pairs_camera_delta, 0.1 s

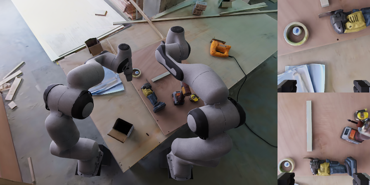R 195 -200 1029, -2 45 89, 47 79 -39, 73. L -92 -146 1150, -1 46 89, 28 86 -43, 74. Camera 1224, 2 -45 -89

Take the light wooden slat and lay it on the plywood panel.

R: position x=+0 y=-1 z=+2 rotation rx=-0.1 ry=-0.2 rz=+0.0 grip=+3 | L: position x=+0 y=+0 z=+0 rotation rx=-0.1 ry=-0.1 rz=+0.0 grip=+1
